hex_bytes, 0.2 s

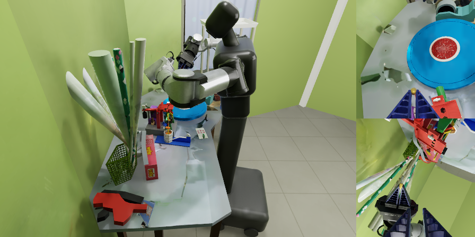R 11 524 1294, -43 44 -79, 85 49 -19, 17. L -72 536 1160, 10 57 81, 90 30 -32, 7. Camera 886, 0 57 82, 100 0 0

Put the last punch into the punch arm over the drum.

800800800800800800D3C6988BC9655F475676EFFF
